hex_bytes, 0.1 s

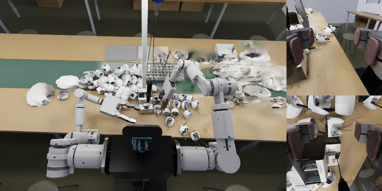R 184 1290 715, -18 97 -14, 3 -13 -99, 101. L -24 1234 576, 94 20 -27, -28 0 -96, 102. Camera 1415, 2 85 52, 100 -2 0

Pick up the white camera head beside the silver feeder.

7F97E781A8127FA809000800800800800800800000
